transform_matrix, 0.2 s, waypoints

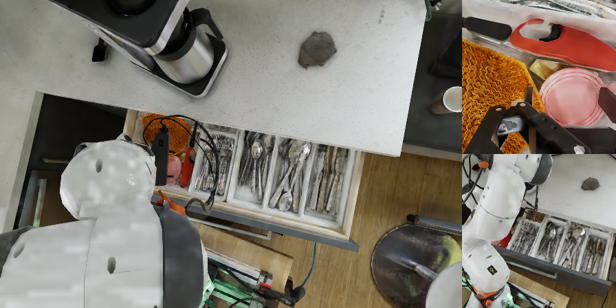R 295 184 -122, 9 -24 -97, -96 -27 -2, 76. Camera 384 -153 753, 1 18 -98, 33 -93 -16
matrix: 0.261 -0.961 0.088 0.295 -0.932 -0.275 -0.237 0.184 0.252 -0.020 -0.967 -0.122; gripper: 0.076

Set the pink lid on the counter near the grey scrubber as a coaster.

matrix: 0.150 -0.986 0.078 0.284 -0.944 -0.166 -0.284 0.169 0.293 -0.031 -0.956 -0.121; gripper: 0.082
